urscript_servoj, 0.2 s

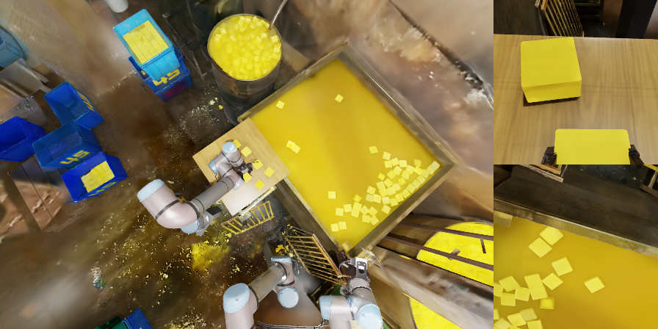R joints 44 -127 110 -94 -69 -40, 375 -409 1071, 49 0 -87, 2 100 1, 88. L joints 78 -80 122 -127 -125 -82, 432 235 742, -20 -54 -82, -95 31 3, 50. Camera 323 160 2077, 13 9 -99, 57 -82 0
servoj([0.7699, -2.2150, 1.9239, -1.6449, -1.2122, -0.6978]) # right
rq_move(0) # right
servoj([1.3563, -1.3893, 2.1249, -2.2099, -2.1868, -1.4358]) # left
rq_move(110) # left

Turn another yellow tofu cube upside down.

servoj([1.4043, -1.3480, 2.1197, -2.2052, -2.2866, -1.3597]) # left
